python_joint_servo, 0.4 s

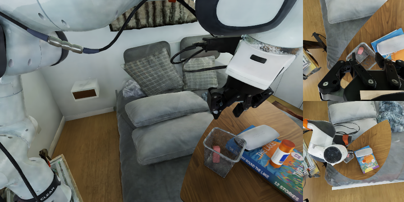R joints -25 19 -28 -77 26 88 77, 491 -400 199, 18 21 -96, 79 -61 2, 49. Camera 137 -507 451, 54 64 -55, 75 -66 -2
arm.servo_j([-0.432, 0.329, -0.480, -1.336, 0.449, 1.538, 1.343])
arm.gripper.move(0.049)

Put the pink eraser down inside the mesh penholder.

arm.servo_j([-0.431, 0.315, -0.482, -1.341, 0.420, 1.516, 1.367])
arm.gripper.move(0.083)
